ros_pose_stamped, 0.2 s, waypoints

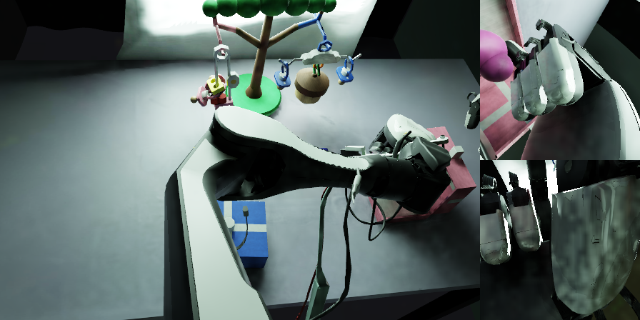R 382 -302 183, -4 56 -83, -100 -7 0, 34, tips 14 101 78, 14 41 83, 21 74 13, 39 72 5, 56 71 -7. L 382 -198 48, -12 -32 -94, 92 -39 1, 37, tips 25 -101 79, 27 -37 82, 20 -73 15, 36 -72 4, 53 -71 -8. Camera -5 209 702, 54 -14 -83, -9 -99 11
right_pose: {position: {x: 0.3822, y: -0.3016, z: 0.1834}, orientation: {x: -0.700, y: 0.652, z: 0.212, w: 0.199}}
right_gripper: {position: 0.0338}
right_thumb: {thumb_x: 0.0137, thumb_y: 0.1011, thumb_z: 0.0785}
right_index: {index_x: 0.0142, index_y: 0.0408, index_z: 0.0832}
right_middle: {middle_x: 0.0213, middle_y: 0.0744, middle_z: 0.0130}
right_ring: {ring_x: 0.0395, ring_y: 0.0720, ring_z: 0.0047}
right_little: {little_x: 0.0560, little_y: 0.0711, little_z: -0.0075}
left_pose: {position: {x: 0.3823, y: -0.1978, z: 0.0482}, orientation: {x: 0.822, y: 0.541, z: -0.142, w: 0.103}}
left_gripper: {position: 0.0372}
left_thumb: {thumb_x: 0.0249, thumb_y: -0.1009, thumb_z: 0.0794}
left_index: {index_x: 0.0270, index_y: -0.0373, index_z: 0.0815}
left_middle: {middle_x: 0.0199, middle_y: -0.0731, middle_z: 0.0152}
left_ring: {ring_x: 0.0360, ring_y: -0.0724, ring_z: 0.0039}
left_little: {little_x: 0.0526, little_y: -0.0710, little_z: -0.0075}

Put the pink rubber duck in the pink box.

right_pose: {position: {x: 0.3822, y: -0.3017, z: 0.1835}, orientation: {x: -0.701, y: 0.651, z: 0.213, w: 0.199}}
right_gripper: {position: 0.0316}
right_thumb: {thumb_x: 0.0136, thumb_y: 0.1012, thumb_z: 0.0785}
right_index: {index_x: 0.0143, index_y: 0.0412, index_z: 0.0831}
right_ring: {ring_x: 0.0395, ring_y: 0.0720, ring_z: 0.0048}
left_pose: {position: {x: 0.3800, y: -0.2066, z: 0.0396}, orientation: {x: 0.825, y: 0.539, z: -0.139, w: 0.097}}
left_gripper: {position: 0.0000}
left_thumb: {thumb_x: 0.0249, thumb_y: -0.1011, thumb_z: 0.0794}
